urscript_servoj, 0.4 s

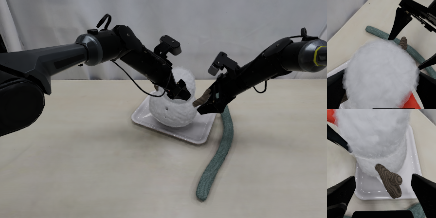R joints 3 122 -89 47 52 -88, 475 -148 118, 26 58 -78, 90 -43 -1, 92. L joints -28 137 -120 -39 48 56, 499 -58 150, 29 -64 -71, -90 -44 2, 100. Camera 5 -3 494, 75 -3 -66, -1 -100 3
servoj([0.0561, 2.1365, -1.5516, 0.8186, 0.9114, -1.5315]) # right
rq_move(21) # right
servoj([-0.4886, 2.3887, -2.0892, -0.6789, 0.8330, 0.9752]) # left
rq_move(0) # left

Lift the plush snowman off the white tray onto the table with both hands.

servoj([0.0652, 2.1355, -1.5422, 0.8198, 0.8960, -1.5332]) # right
rq_move(24) # right
servoj([-0.4903, 2.3844, -2.0820, -0.6712, 0.8088, 0.9656]) # left
